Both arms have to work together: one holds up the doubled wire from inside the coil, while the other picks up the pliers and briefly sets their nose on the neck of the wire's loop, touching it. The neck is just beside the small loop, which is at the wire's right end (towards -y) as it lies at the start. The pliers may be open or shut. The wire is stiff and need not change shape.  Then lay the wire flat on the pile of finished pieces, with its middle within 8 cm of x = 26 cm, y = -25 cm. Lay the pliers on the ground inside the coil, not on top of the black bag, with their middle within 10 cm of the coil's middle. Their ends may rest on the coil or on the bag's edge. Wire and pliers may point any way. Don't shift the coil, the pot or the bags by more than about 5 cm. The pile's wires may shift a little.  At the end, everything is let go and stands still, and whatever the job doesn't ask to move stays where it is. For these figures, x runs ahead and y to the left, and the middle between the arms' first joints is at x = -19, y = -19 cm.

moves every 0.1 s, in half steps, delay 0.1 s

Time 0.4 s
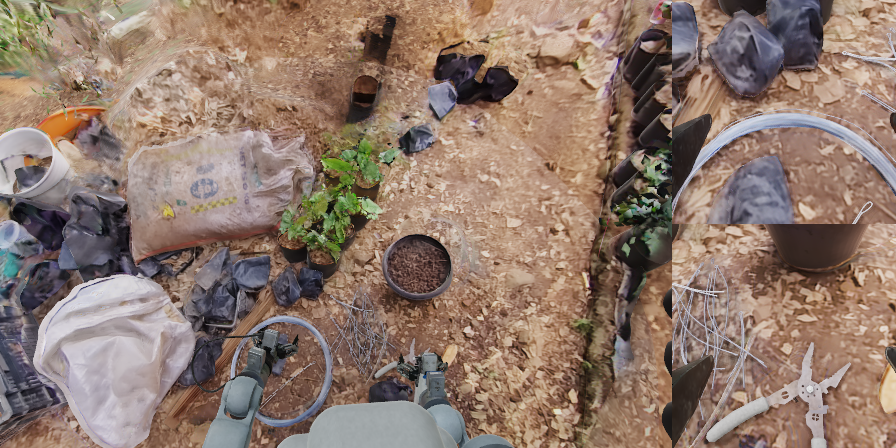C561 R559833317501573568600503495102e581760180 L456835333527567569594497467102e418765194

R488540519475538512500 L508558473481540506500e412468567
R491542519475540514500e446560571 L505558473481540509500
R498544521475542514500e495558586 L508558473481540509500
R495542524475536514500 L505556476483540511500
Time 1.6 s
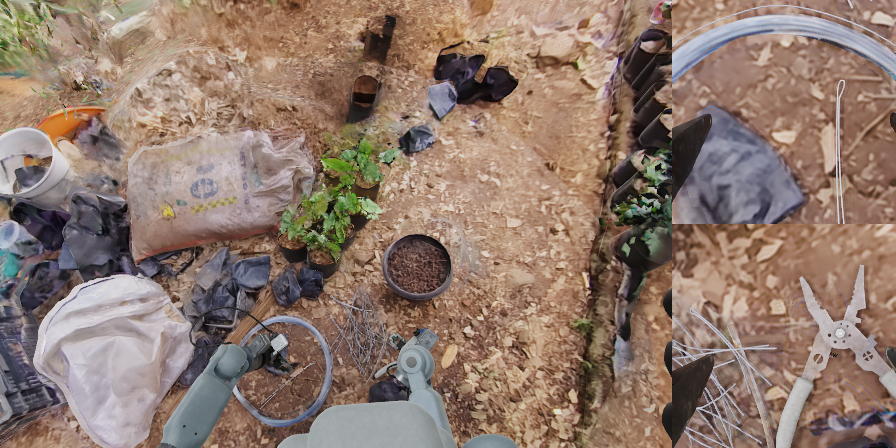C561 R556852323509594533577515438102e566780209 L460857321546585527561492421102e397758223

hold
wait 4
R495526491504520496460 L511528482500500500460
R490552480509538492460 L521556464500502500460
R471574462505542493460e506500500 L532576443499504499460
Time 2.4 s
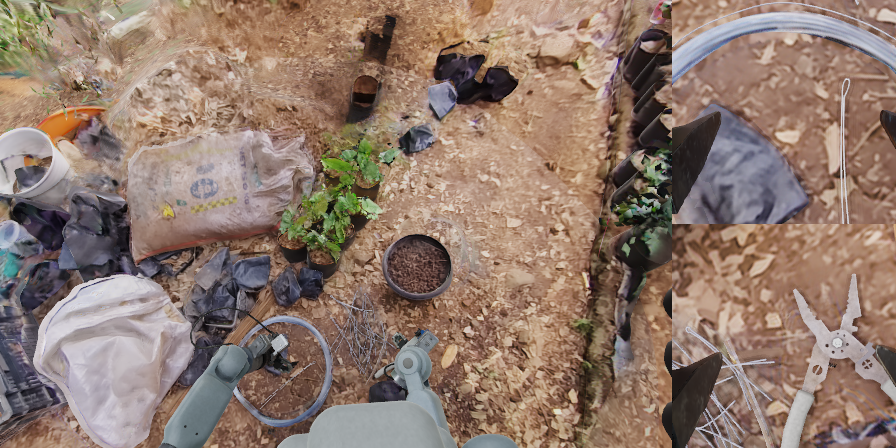C561 R557856323517592535567515428074e565780209 L461862319545585528561493421073e398759222

R473576462505540490460e511506517 L530580440499504499460
R480564472503534489469 L524568449497502500463
R480554475503530492481 L520554457497502500475
R484530488502516496494e503508524 L514526479499502499490
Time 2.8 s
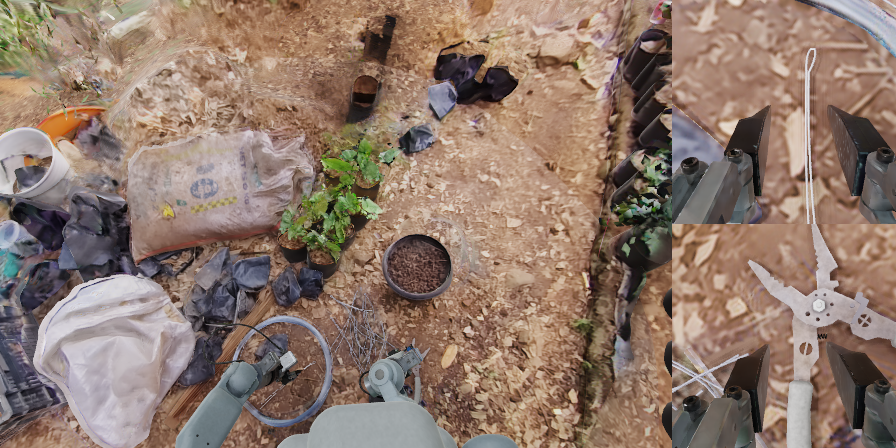C561 R554868317531589533548515414035e565781210 L465873311546585527560493420031e402763220

R490512495e511504515 L506510489
hold
hold
hold
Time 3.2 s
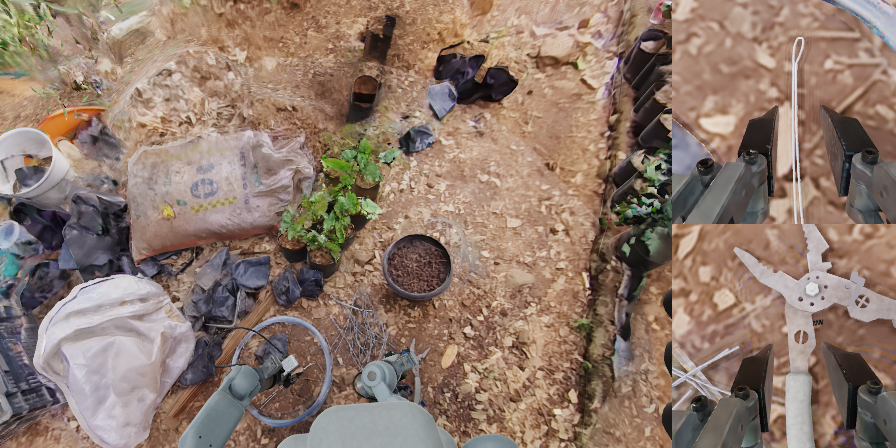C561 R553871316534589531545514412032e565782213 L466876309546585526559492420025e403764219

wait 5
R500516500 L500514500500498500500
R500530500 L499528501501494501500
R500532500e533506524 L499532501
R500526500e544506530 L500526497
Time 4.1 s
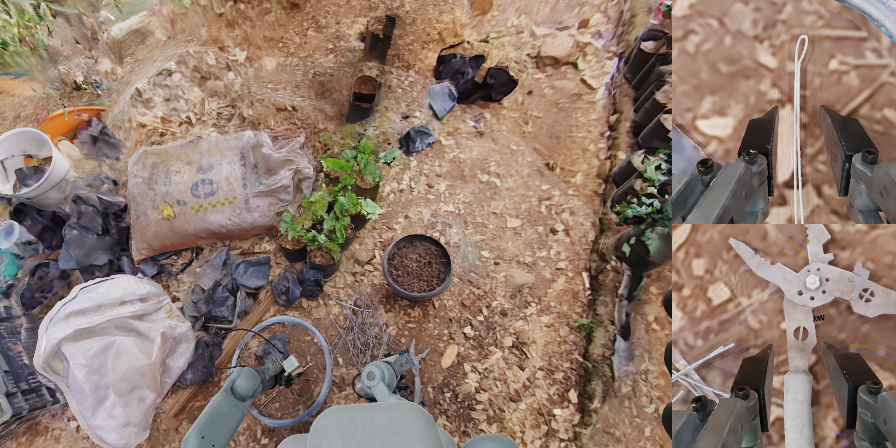C561 R552874316533589531544514412032e566782214 L467879310546585527561493421025e405765219

R504514504 L499518499
R499510501 L498510504
R501506501e536502524 L498506504
R500508500e547502530 L498506504
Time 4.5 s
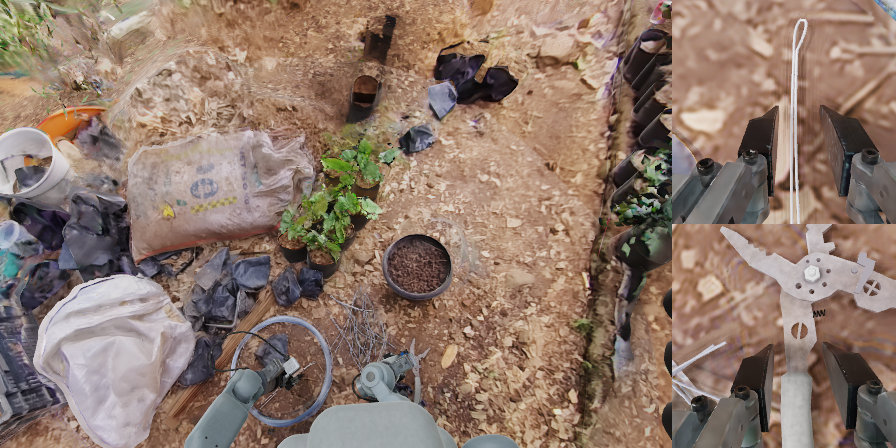C561 R552877316534589531544514411032e571783218 L467882309545585527561493421025e406766219

R501508499499498499469 L499506501500500500475
R502508496497498500469 L497504500500500500475
R502506496499498501479 L500504497499500501485
R500504497500498500486 L500502497499500501494
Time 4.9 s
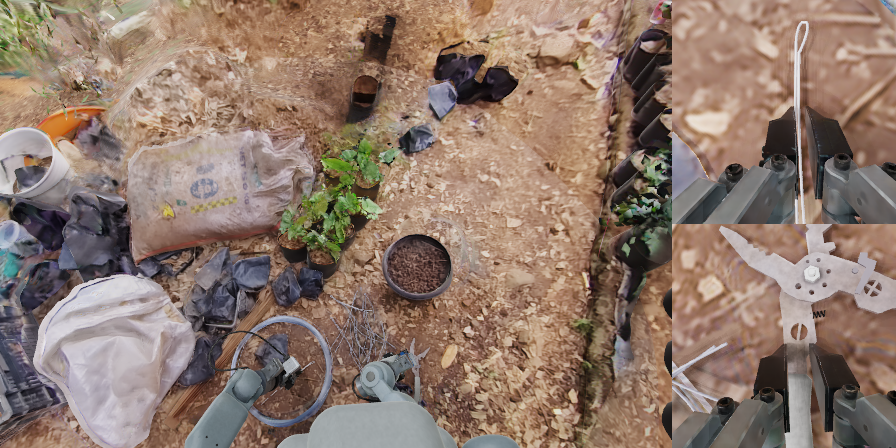C561 R552877317534589531544514412015e576783222 L466883310546585528561493421007e406766220

R500504497500500500486 L500502497500500500494
R502504496500500500486 L500502497500500500494
R503490503 L500486497
R504474510 L500472497
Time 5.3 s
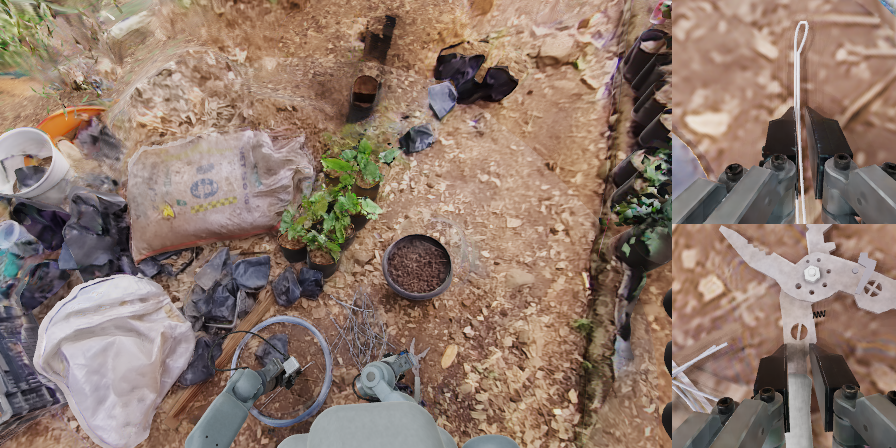C561 R552877317533589531545514412015e577783222 L467882309545585528561493421007e406766220

R505440520e530498518 L507440507
R506414530e537498523 L512418516
R501406534 L531408528
R495412524 L545414532
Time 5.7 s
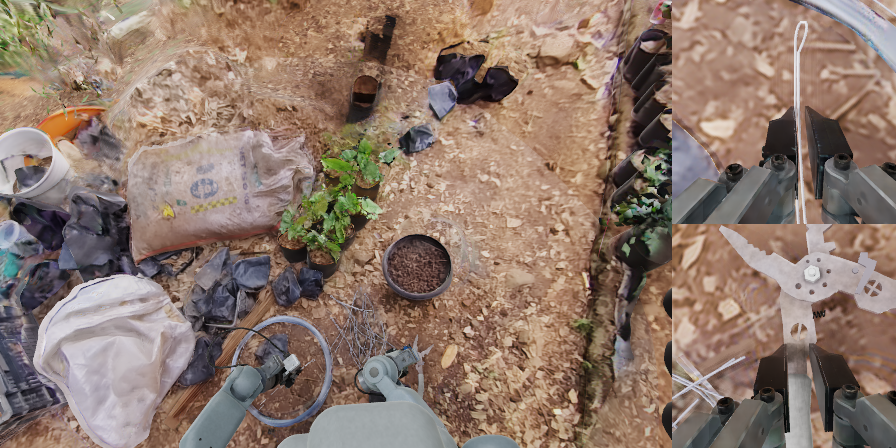C561 R554865319534589530545513411015e581783224 L469870310544586527562492422007e403763218

R497446514 L533444524
R497476511 L511474517
R501492504 L498494507
R501494504 L497496506
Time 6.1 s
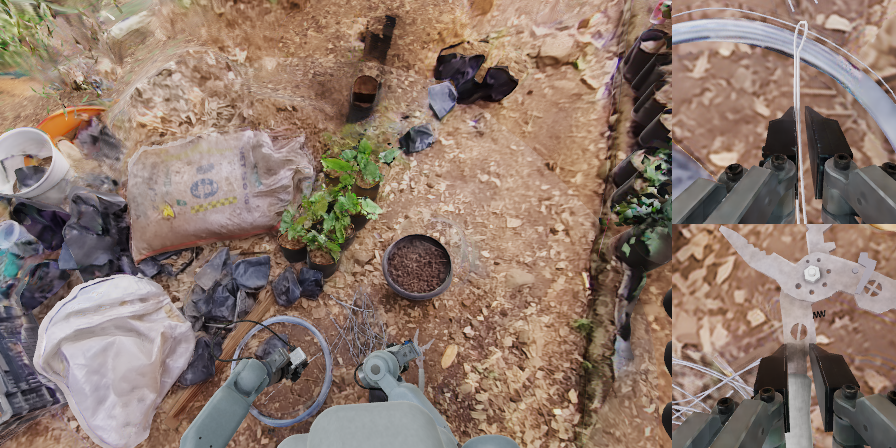C561 R553859320533589531545514412015e582783225 L473863313545585527561493421007e402763219

R501494504 L497496506
R501494504 L497496506
R500496503 L498496504
L500496503
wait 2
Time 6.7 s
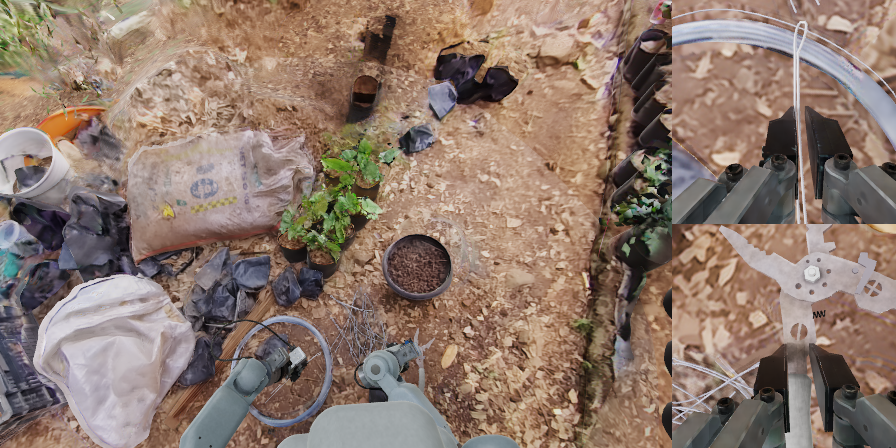C561 R553858320533589531545514412015e583782225 L473863313545585527561493421007e402763219

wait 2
R494492497500478500490 L520488522500510500494
R489484491500456500490 L540474544501518501494
R487482482500448500490 L563462569504522504494
R482482481500446500490 L578460570504526504494
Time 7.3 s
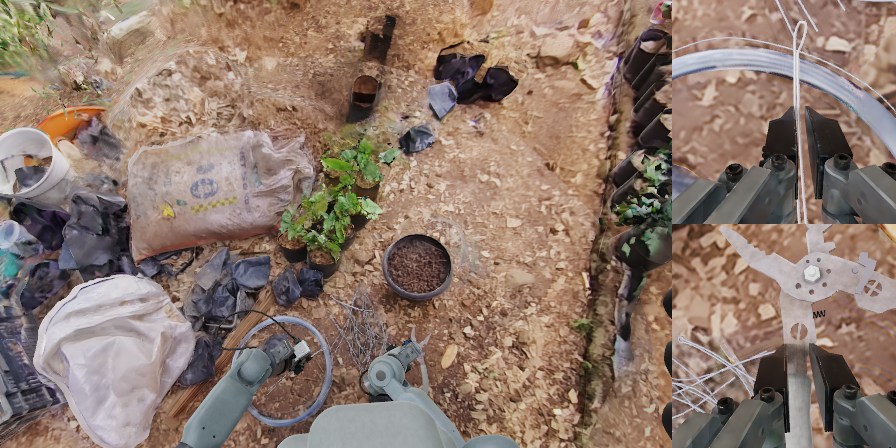C561 R552856319525589538565514425015e592779223 L479859320546586523553494415007e404764229

R482482484500446500490 L587462569504530502494
R485482484499448501490e566466480 L585470566504528504494
R485482484499448501490e564464485 L588480558504526504494
R485482484501448501490 L593484548504528504494
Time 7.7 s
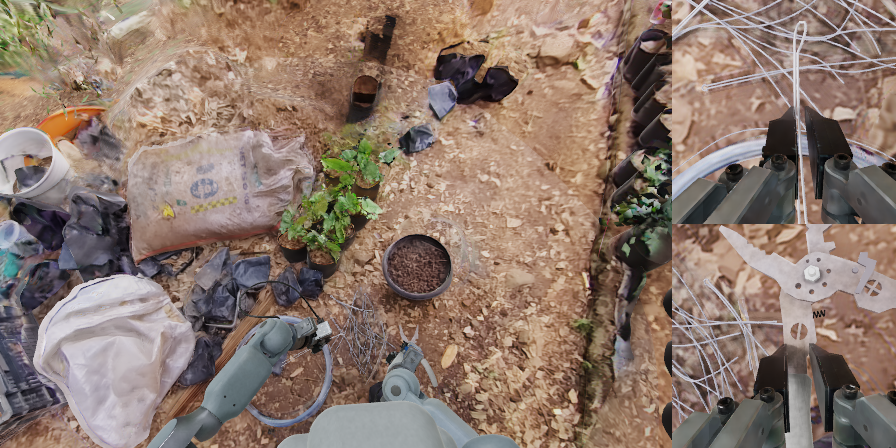C561 R549853317510589544587514452015e605773221 L495853332548586517537497407007e409768246

R486484488500448500490 L585494539503526503494
R484486485499448501490 L579496533503522503494
R483484494501448501490 L558502522503516503494
R483484496500448500490 L547502516501512501494
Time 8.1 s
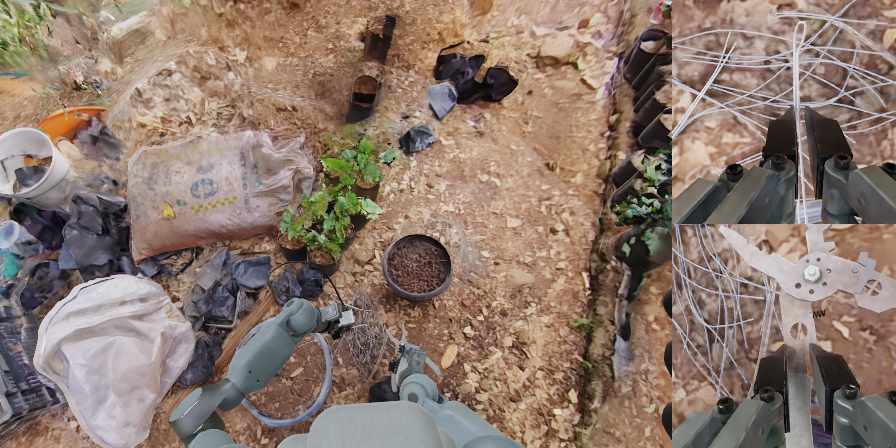C561 R546850314492589545598514488015e620764224 L511850339549586511522500402007e419769261

R482486498500450500490 L522506507500506503494
R483486502503452500490 L508502503
R471486507501462499490
R457486512500472500490e513488564
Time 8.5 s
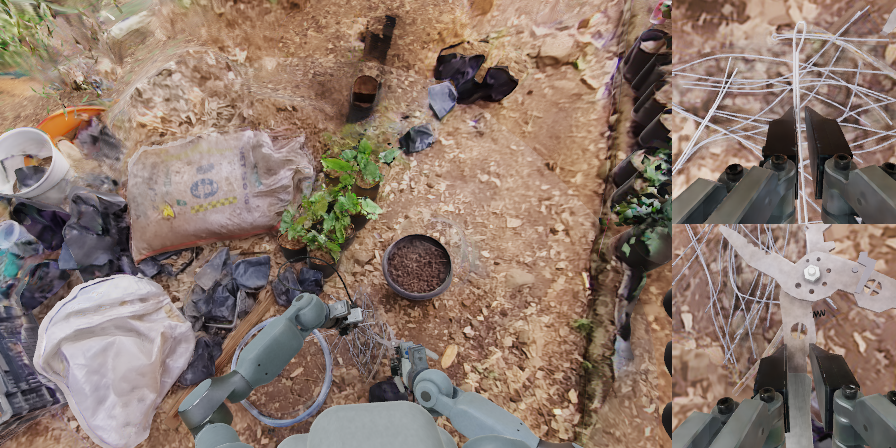C561 R542847313478589540596514522015e630756233 L516850341549587509518501402007e423769265

R447488522500476503490e504496572 L500504497
R456494529500476500490 L500504497
R475500520500488500490
R488500511 Le506506495
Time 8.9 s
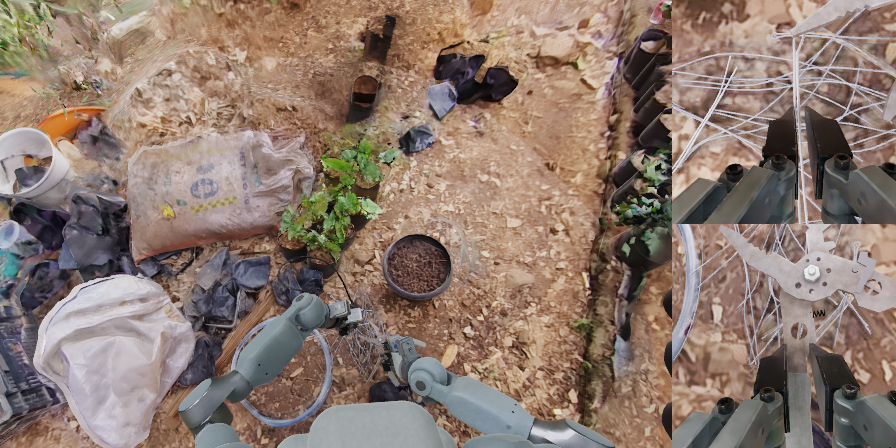C561 R533845316471589535591514538015e630756243 L516851341549587509518501402007e423769265

Re502496509 Le505506493
Re502496509
R503500503
R503500503
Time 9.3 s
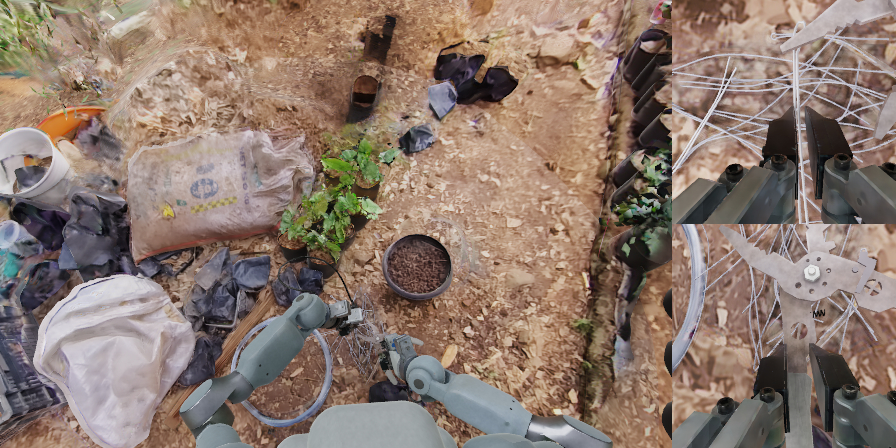C561 R532845317471589535591515539015e630756245 L516851341548587509518501402007e423769265

hold
hold
hold
hold
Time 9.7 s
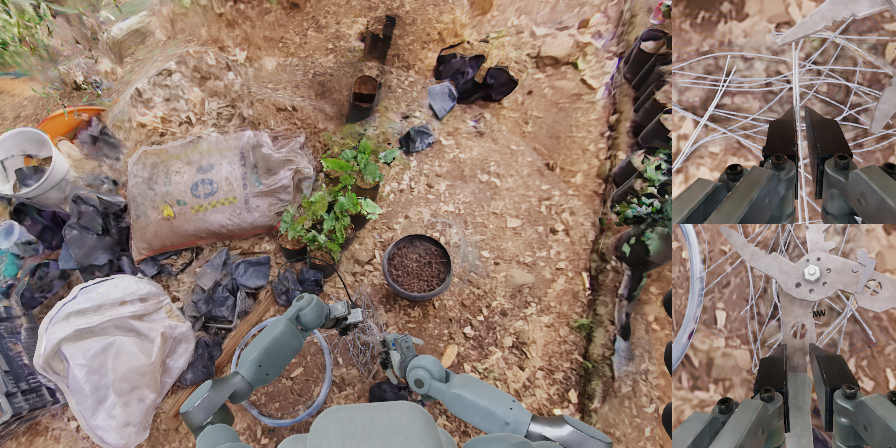C561 R532845317471589535591515539015e630756245 L516851341548587509518500402007e423769265

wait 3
R497516500
R496532498
R494532497e499498523
R497524497e504490529
R501516501
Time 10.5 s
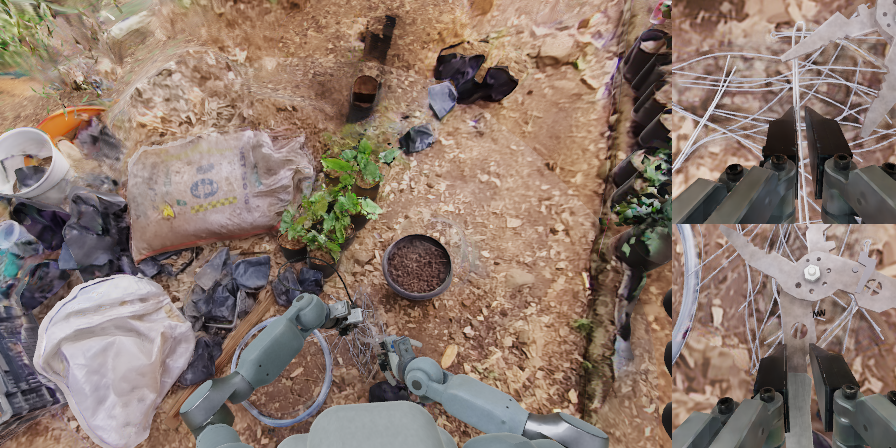C561 R531850317471589535591515538015e629756247 L516851341548587509518501402007e423770265

R501516499
R503510497
R500506497e502494511
Re504494513
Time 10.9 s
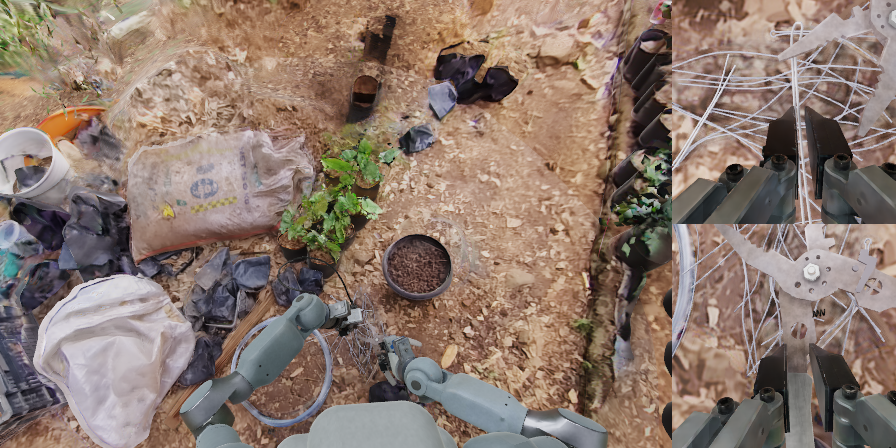C561 R532852317471589535591515538015e629756249 L515851341548587509518500402007e423770265

hold
hold
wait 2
R503482489
R507464478
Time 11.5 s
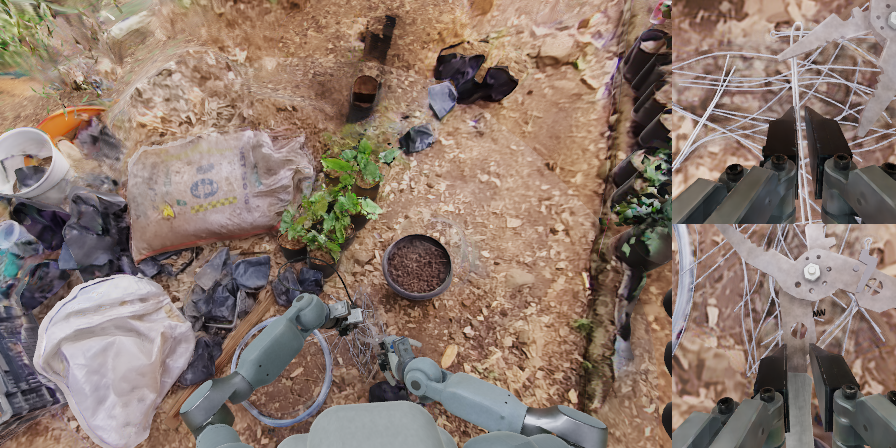C561 R532852316471589535591514538015e630754250 L516851341549587509518500402007e424770265

R496468457501496501490 L499506517500494500494
R486484440501494501490e516480494 L500512533499490499494
R463504445499480501490e502494517 L508528547496480498494
R442512466499466501490 L512540557494472500494
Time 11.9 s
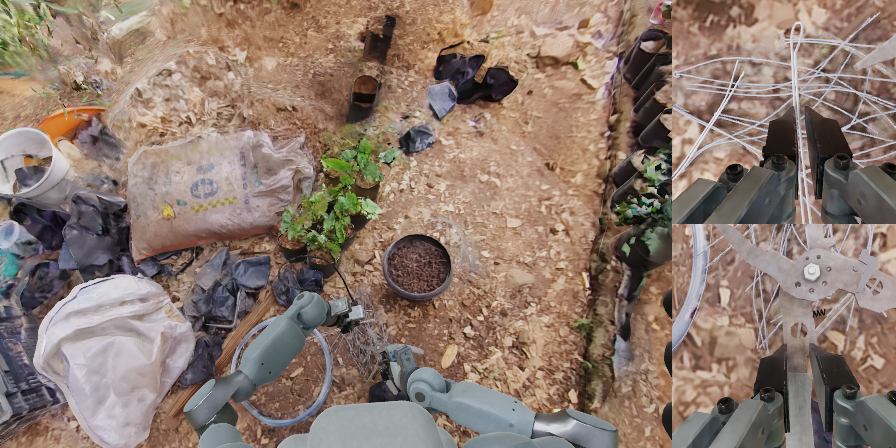C561 R530849306469589532588515544015e632752250 L517853346549586512524500403007e429771266

R431510493503464503490 L535558538492468500494
R431514493501464501490 L548570523492466500494
R430516491500462500490e469512569 L548574499492472497494
R429516494501462501490e465506581 L533572494493478498494
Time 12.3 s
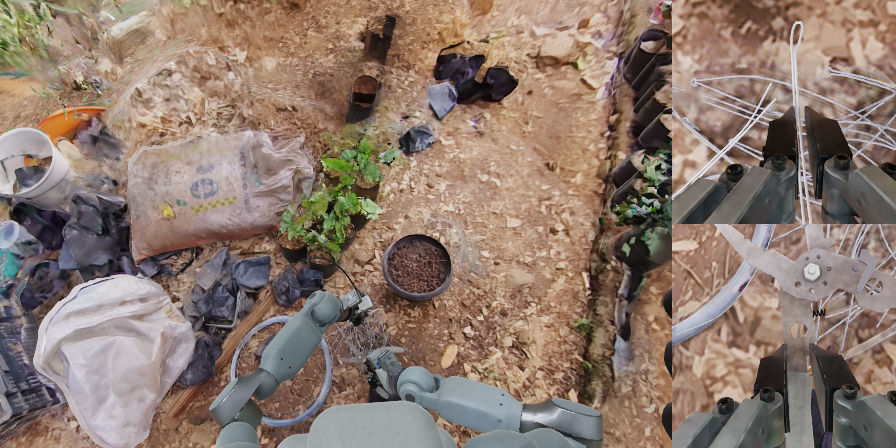C561 R518852303461589524575516564015e628755257 L526862353548586519542496410007e440775267

R432516497501462501490 L510560496496488501494
R431518493500464500490 L505544493
R429516494500464500490 L493528495499498501514
R429514494501462501490e445492591 L493512498499498501514e490494512
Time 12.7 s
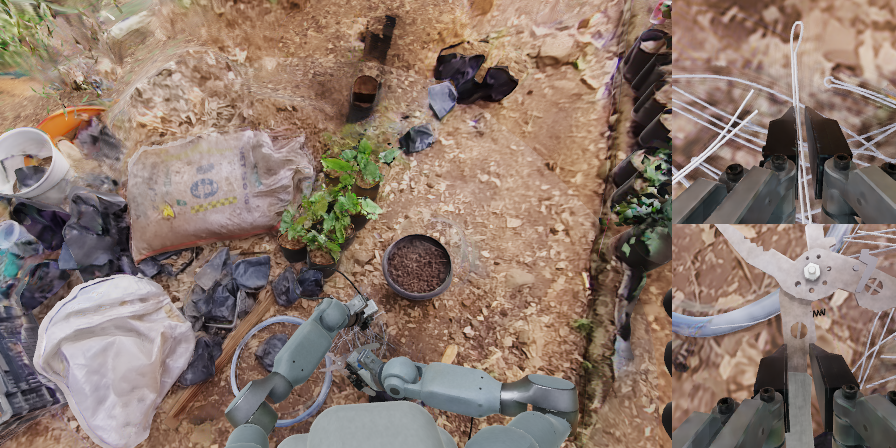C561 R504855301456589512556516582015e620757271 L530871353547586520549494413007e448777265

R434516496501462501490e442482599 L493484498499500501512e474492510
R435518497501462499490 L485464498
R435518497501462499490 L481434506503500500540
R432516494500462500490 L478418512503500497540
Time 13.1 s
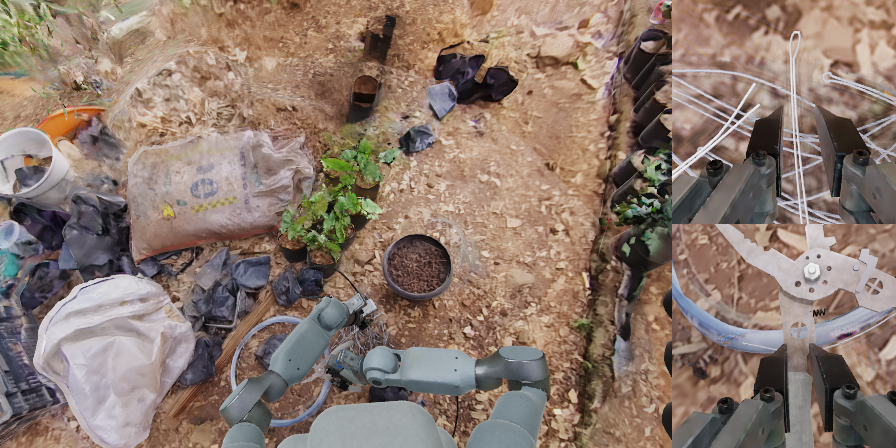C561 R490858298453588499531517593015e608755287 L528866353546586520549493413025e444776266

R435518497501462499490e411472584 L466418525505500493540
R435520497503462500490e403466583 L459422538508500488527e440480506
R441522500503462500490 L457440542509498489516e447478508
R446530500501464499490 L462460535507498493507
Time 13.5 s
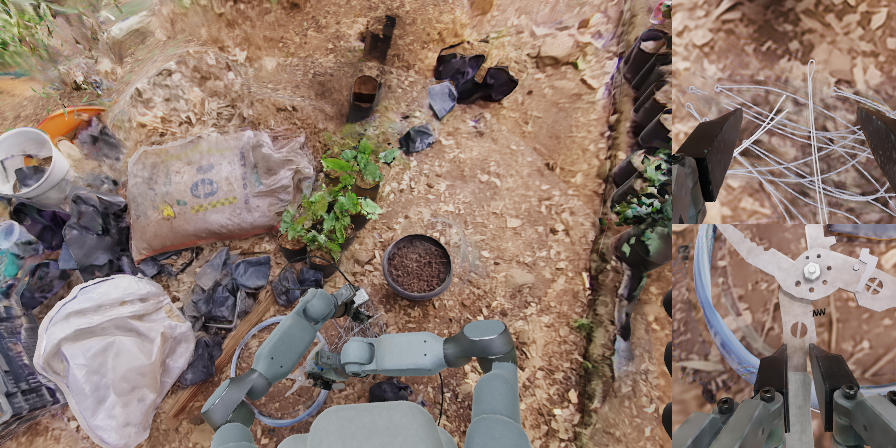C561 R476862295454588486505518598015e590752301 L522851358552582523549493413072e434773266

R449538501501470499490 L484480515
R452544503501476499490e409498519 L490494507
R462560503501488499490e422514498
R466568507 L497502500
